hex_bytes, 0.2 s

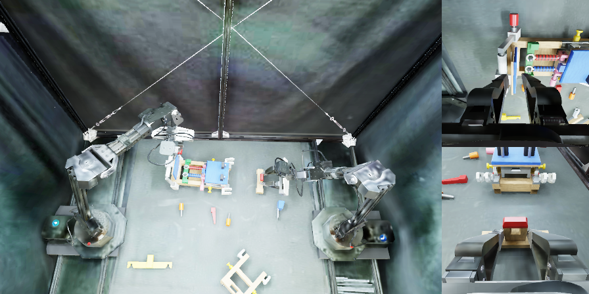R 209 1186 429, -86 50 8, 9 -1 100, 30. L -145 1071 508, -1 97 -24, 100 -1 -8, 18. Camera 1236, 3 90 44, 100 -3 0

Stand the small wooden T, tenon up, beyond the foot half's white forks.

7E97F480F800800800BE0800800800800800800B60
